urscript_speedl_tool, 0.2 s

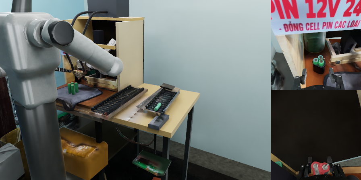R -156 349 1478, 33 17 93, 78 49 -38, 38. L -459 408 1413, 55 34 76, 81 0 -59, 56. Camera 515, 0 36 93, 100 0 0

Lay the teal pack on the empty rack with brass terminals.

speedl(in_tool([-0.026, 0.010, -0.038, -0.01, 0.04, 0.04]), a=5) # right
rq_move(255) # right
speedl(in_tool([0.000, 0.000, 0.000, 0.00, 0.00, 0.00]), a=5) # left
rq_move(51) # left
